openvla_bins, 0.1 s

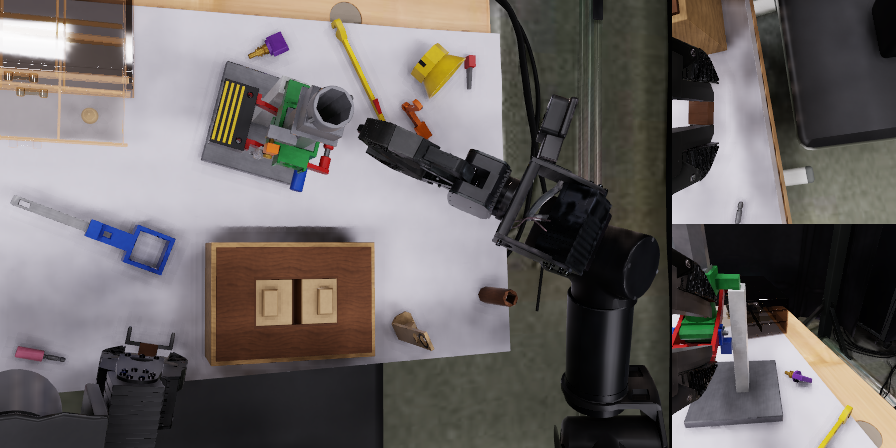R 40 -102 731, -87 -43 23, 17 16 97, 27. L -232 166 763, -23 -3 97, -96 -17 -23, 21. Camera 876, 30 -4 -95

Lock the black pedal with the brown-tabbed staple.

128 128 128 128 128 128 82 133 122 124 124 135 116 0
